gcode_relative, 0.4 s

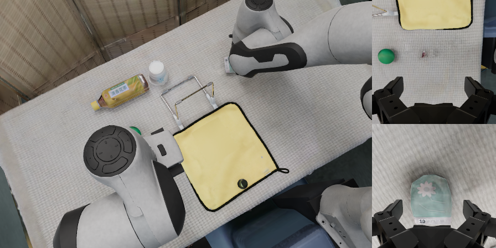R 591 -190 43, -1 0 -100, -92 40 1, 85. L 326 246 317, -2 -2 -100, -100 -1 2, 85. Camera 233 195 1018, 23 -12 -97, -44 -90 0

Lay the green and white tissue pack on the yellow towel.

T1 G91 G1 X0.7 Y0.3 Z-11.9 A0.0 B0.1 C-0.3 S84.9
